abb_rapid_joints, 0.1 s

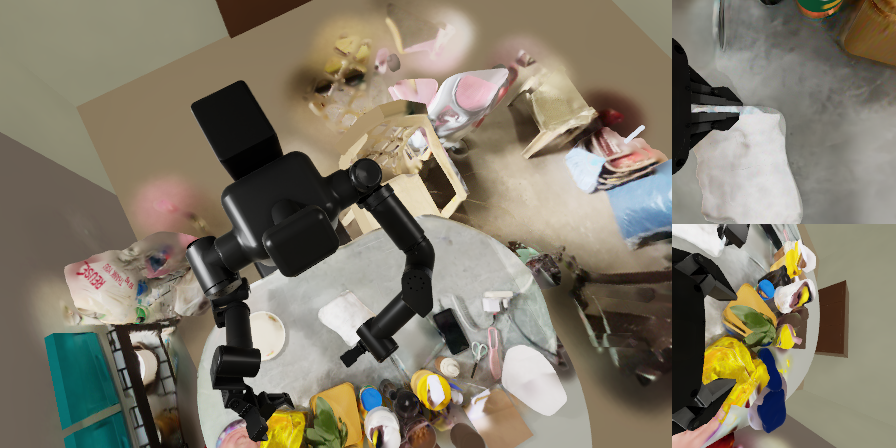R joints 0 -7 -15 -132 33 70 63, 462 -324 250, 77 24 -59, 29 -96 -1, 107. L joints 101 172 59 -77 70 54 -11, 399 45 19, -1 0 -100, -99 -14 1, 9. Camera 269 -19 1409, -22 13 -97, 52 86 0
T_ROB_R: MoveAbsJ [0.1,-7.1,-14.7,-131.9,33.5,70.0,62.7], vmax, fine, tool0;
T_ROB_R: g_MoveTo 106.6;
T_ROB_L: MoveAbsJ [100.9,172.0,58.5,-77.0,69.5,54.4,-11.2], vmax, fine, tool0;
T_ROB_L: g_MoveTo 9.1;

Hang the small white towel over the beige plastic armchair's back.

T_ROB_L: MoveAbsJ [100.5,171.5,58.9,-78.3,70.1,54.9,-9.0], vmax, fine, tool0;
T_ROB_L: g_MoveTo 0.0;
